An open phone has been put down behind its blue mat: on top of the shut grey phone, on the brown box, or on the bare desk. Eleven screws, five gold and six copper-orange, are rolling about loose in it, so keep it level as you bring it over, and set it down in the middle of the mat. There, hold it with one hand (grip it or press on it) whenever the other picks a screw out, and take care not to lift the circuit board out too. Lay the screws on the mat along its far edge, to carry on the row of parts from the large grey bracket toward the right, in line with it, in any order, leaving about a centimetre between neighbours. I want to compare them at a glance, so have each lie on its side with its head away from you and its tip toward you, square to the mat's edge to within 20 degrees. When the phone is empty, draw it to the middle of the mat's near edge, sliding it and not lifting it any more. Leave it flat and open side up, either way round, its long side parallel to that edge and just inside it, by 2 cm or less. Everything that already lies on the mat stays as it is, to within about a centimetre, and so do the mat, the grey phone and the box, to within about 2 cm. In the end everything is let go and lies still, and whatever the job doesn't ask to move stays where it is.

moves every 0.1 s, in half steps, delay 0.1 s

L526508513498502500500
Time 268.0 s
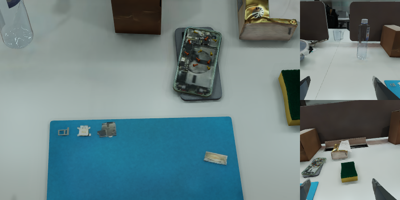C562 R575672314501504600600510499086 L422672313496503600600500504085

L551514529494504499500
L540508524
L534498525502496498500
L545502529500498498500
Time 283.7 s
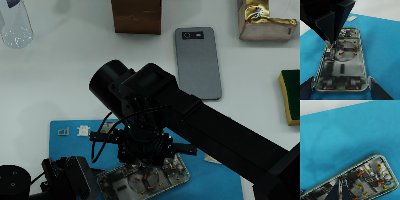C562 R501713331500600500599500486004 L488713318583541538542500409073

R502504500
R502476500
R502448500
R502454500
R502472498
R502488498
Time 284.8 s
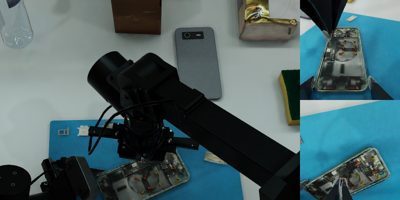C562 R501707331501600499599499486004 L488713318583541538542500409073

hold
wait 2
R502500513502484502497
R505500525504468503497
R506500534505458503497
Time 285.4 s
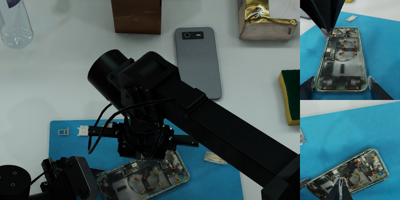C562 R501706332500600500600500495004 L488713318583541538542500409073

R505506536505456503497
R504510533506454501497
R502510533506454501497
R500508522505422497497
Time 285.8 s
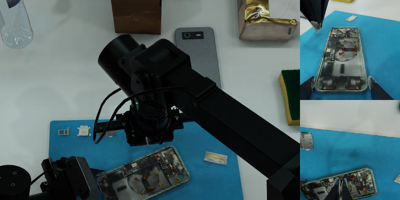C562 R502706339497600504598502521004 L488713318583541538542500409073

R500510510505392495497
R500510500504370493497
R498510498504366491497
R498508498506364491497
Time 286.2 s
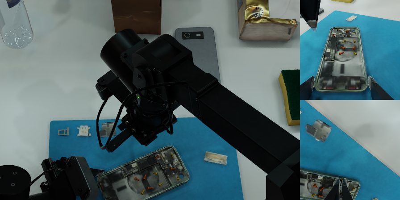C562 R503706340497600505560498580004 L488713318583541538542500409073

R498508498505364493497
R496508497504364493497
R496504499504364493497
R496504499504364493497
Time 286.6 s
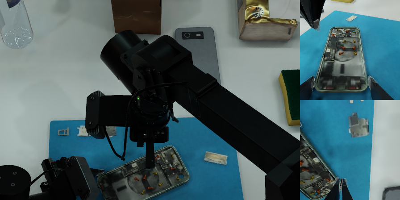C562 R503706341497600505482494598004 L488713318583541538542500409073

R497508495504362493497
R497508495504364493497
R497508495504364493497
R484506501505396495497
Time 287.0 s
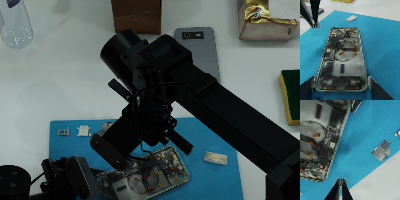C562 R503706341497600505415495553004 L488713318583541538542500409073

R470508506504430499497
R461510511504450501497
R464516509502456500497
R467518510502458498497
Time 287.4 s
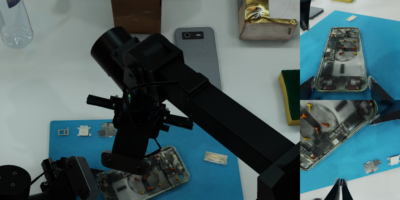C562 R497706344495600508402493517004 L488713318583541538542500409073

R469520512502458498497
R477528512500468498497
R487534512498478498497
R494532511498488500497
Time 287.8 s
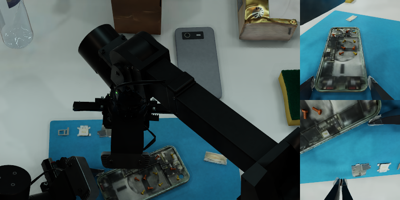C562 R493710347493599509400494497004 L488713318583541538542500409073

R497526514
R498522510
R498522502
R496518497
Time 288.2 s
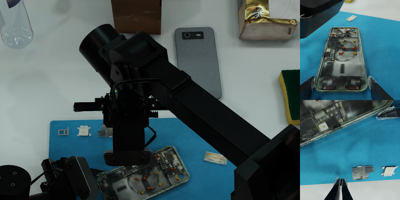C562 R493712349493599510400494495004 L488713318583541538542500409073

R497514495
R497512495496500499514
R497512495496500501507
R497498493
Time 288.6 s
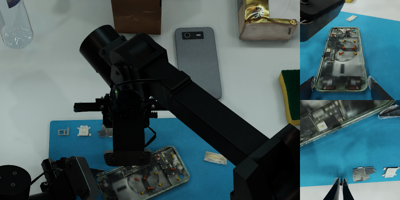C562 R493713349493599510400494495012 L488713318583541538542500409073

R497486493
R512474480496508501500
R526470462493518503500
R535478446493530505500
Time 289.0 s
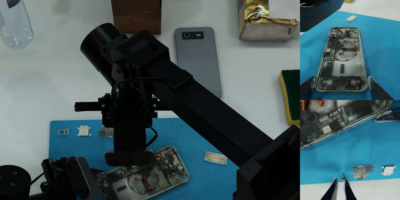C562 R496710345494600507400494499011 L488713318583541538542500409073

R536486442494538509500
R520498463496528507500
R508502459495530507500
R505502446495534507500
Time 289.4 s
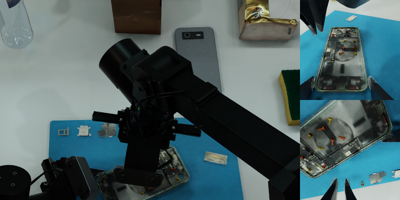C562 R502708337493600506402492517011 L488713318583541538542500409073

R502500449493528507500
R494498460495524507500
R493500462495524505500
R494500460495522505500
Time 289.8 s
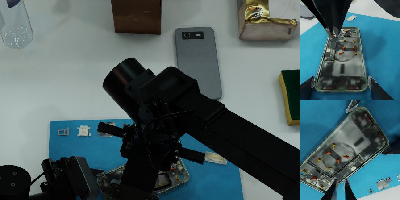C562 R503708328493600504406492533011 L488713318583541538542500409073

R491500466495520505500
R494500478497514504500
R494500480497512504500
R495500483497510504500
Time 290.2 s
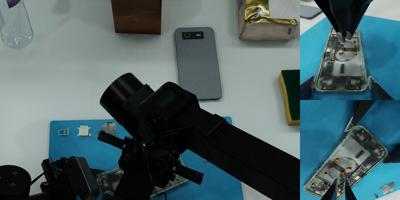C562 R502708323492600504409491541011 L488713318583541538542500409073

R493500482497510504500
R494500480495510503500
R494500480495510503500
R496500481495510503500
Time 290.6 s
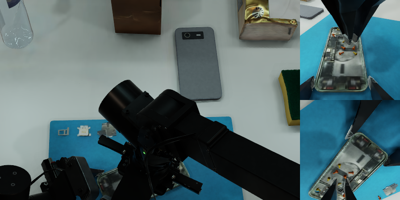C562 R502708320491600503412491546011 L488713318583541538542500409073

R494502487497506504500
R495500493
R495500497
R496500497
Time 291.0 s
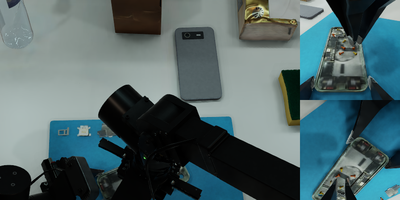C562 R502708319491600503413490548011 L488713318583541538542500409073

R496500497
R496500497
R496500497
hold
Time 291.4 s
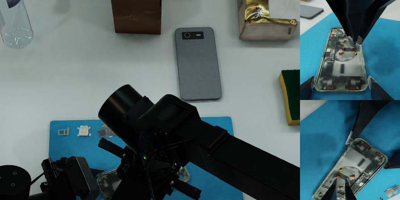C562 R501708319490599503413490548011 L488713318583541538542500409073

hold
hold
R499520496
R497538493
R497532495
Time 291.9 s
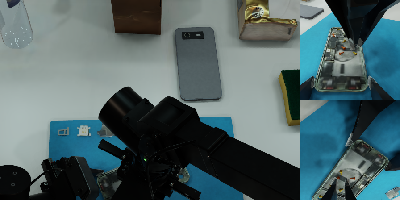C562 R501710318490599502413490548011 L488713318583541538542500409073

R496526499
R498526502
R500520500
R500512500
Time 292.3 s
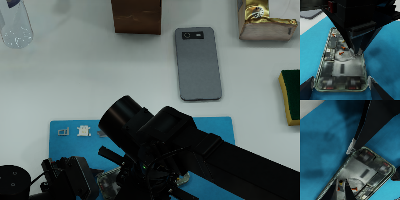C562 R501714318489599503413489548011 L488713318583541538542500409073

R500506500498502498489
R500506500498502498489
R500506498
R502506498
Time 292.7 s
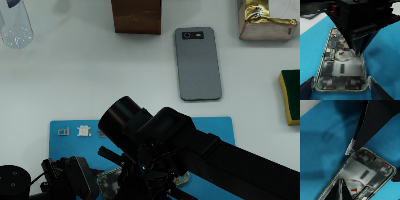C562 R500714318489599503414489549004 L488713318583541538542500409073

R502506498
R502478498
R502448498
R502454498
R502472500
